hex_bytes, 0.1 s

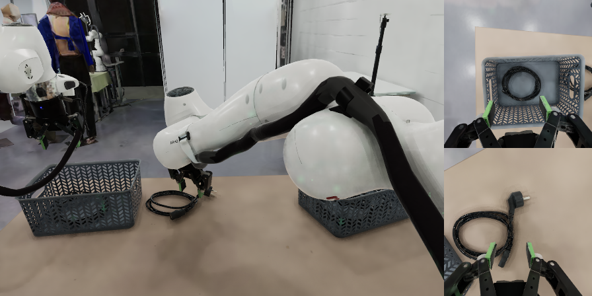R -105 462 801, -1 96 28, 90 13 -42, 55. L -477 311 813, -4 97 23, 99 0 16, 80. Camera 535, -1 37 93, 100 3 0

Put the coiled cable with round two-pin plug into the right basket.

8067FF800800800800531800800800800800800000
